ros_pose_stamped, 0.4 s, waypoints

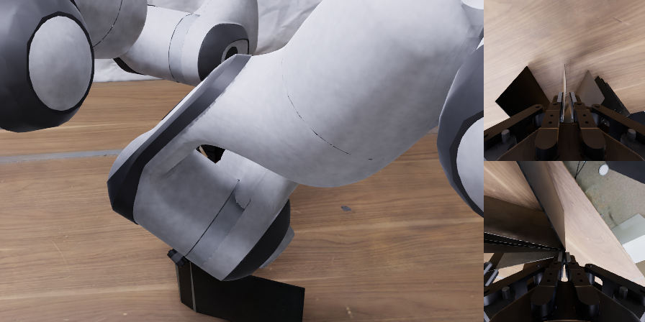R 366 29 145, 31 36 -88, -74 67 2, 3. L 517 -27 124, -25 9 -96, -34 -94 0, 10. Camera -208 4 824, 75 -7 -66, -9 -100 0
right_pose: {position: {x: 0.3659, y: 0.0292, z: 0.1451}, orientation: {x: -0.390, y: 0.888, z: 0.106, w: 0.220}}
right_gripper: {position: 0.0031}
left_pose: {position: {x: 0.5168, y: -0.0271, z: 0.1244}, orientation: {x: -0.976, y: 0.169, z: 0.133, w: 0.022}}
left_gripper: {position: 0.0103}

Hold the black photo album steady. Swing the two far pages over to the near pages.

right_pose: {position: {x: 0.3628, y: 0.0280, z: 0.1462}, orientation: {x: -0.389, y: 0.888, z: 0.107, w: 0.219}}
right_gripper: {position: 0.0003}
left_pose: {position: {x: 0.4974, y: -0.0626, z: 0.1221}, orientation: {x: -0.937, y: 0.325, z: 0.123, w: 0.043}}
left_gripper: {position: 0.0065}
